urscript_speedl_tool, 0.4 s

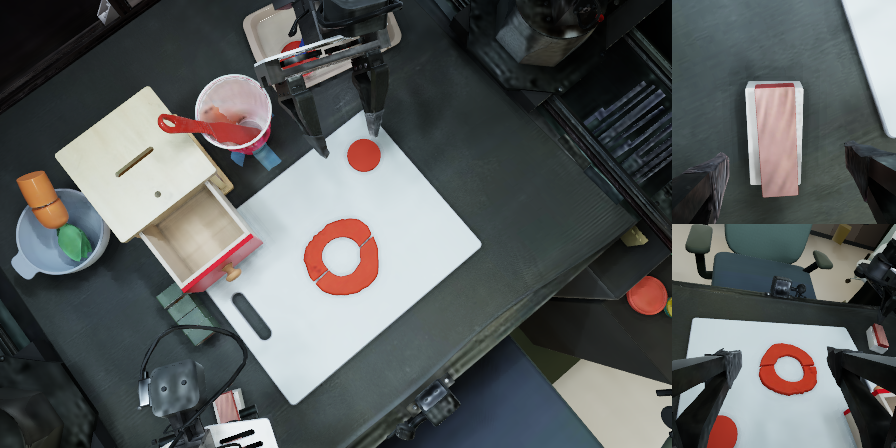R 16 514 169, 31 41 -86, -85 -29 -44, 62. L -140 616 -173, -7 98 16, 95 2 31, 56. Camera 693, 0 99 13, 100 0 0

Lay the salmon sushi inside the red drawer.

speedl(in_tool([0.000, 0.000, 0.000, 0.00, 0.00, 0.00]), a=5) # right
rq_move(0) # right
speedl(in_tool([-0.024, -0.010, 0.009, -0.01, -0.07, 0.05]), a=5) # left
rq_move(26) # left
